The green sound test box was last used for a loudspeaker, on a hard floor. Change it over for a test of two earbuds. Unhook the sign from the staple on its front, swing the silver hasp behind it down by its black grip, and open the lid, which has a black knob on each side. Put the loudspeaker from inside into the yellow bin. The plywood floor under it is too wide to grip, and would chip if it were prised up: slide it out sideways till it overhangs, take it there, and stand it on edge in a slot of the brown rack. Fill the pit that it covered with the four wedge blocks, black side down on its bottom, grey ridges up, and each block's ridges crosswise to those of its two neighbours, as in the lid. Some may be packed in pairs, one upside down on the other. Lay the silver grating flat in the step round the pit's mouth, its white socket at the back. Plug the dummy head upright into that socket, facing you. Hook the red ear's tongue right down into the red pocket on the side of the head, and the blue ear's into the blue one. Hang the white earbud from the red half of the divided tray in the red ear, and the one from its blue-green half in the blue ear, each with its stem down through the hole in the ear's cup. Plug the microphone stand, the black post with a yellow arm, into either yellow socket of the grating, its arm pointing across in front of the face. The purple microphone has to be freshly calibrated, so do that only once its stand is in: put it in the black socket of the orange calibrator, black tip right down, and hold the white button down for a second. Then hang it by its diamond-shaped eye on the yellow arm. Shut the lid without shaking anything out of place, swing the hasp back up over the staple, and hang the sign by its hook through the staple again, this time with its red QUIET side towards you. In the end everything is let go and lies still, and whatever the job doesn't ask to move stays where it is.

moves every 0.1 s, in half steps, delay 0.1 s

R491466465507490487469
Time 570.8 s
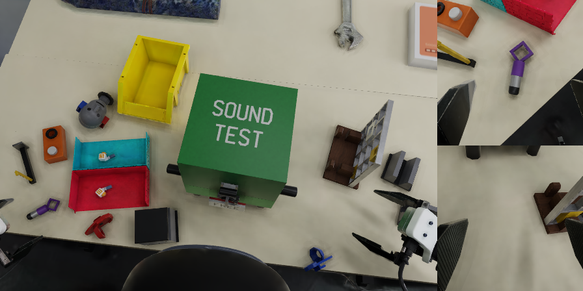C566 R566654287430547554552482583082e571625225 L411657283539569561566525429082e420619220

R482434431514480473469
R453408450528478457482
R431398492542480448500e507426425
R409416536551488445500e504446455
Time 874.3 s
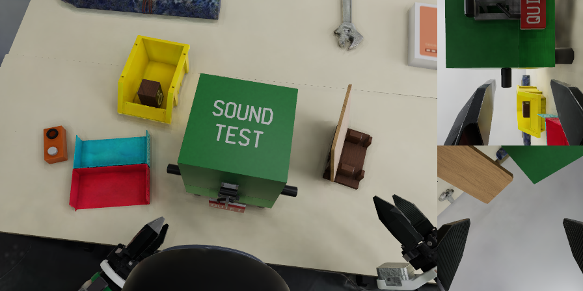C566 R562624287454517587432430477078e568622207 L477648279564500577501600500045e417614237

hold
hold
hold
hold
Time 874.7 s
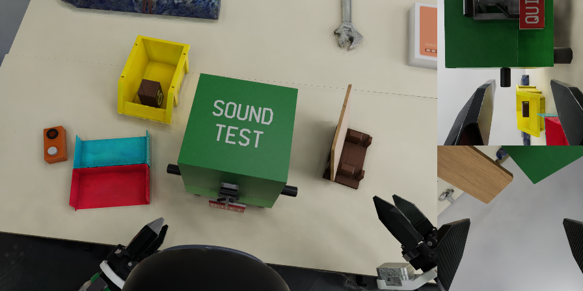C566 R562624287454517587432430477078e568622207 L477648279564500577501600500045e417614237

hold
hold
hold
hold
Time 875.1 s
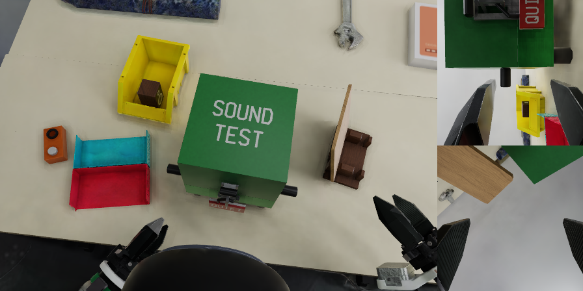C566 R562624287454517587432430477078e568622207 L477648279564500577501600500045e417614237

hold
hold
hold
hold
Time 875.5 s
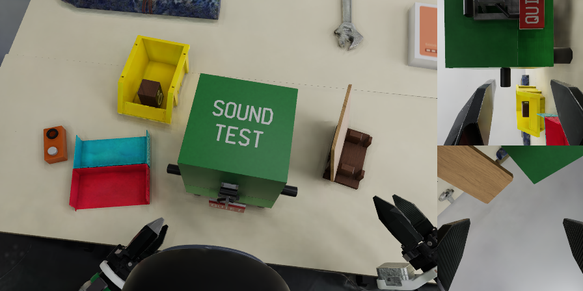C566 R562624287454517587432430477078e568622207 L477648279564500577501600500045e417614237

done
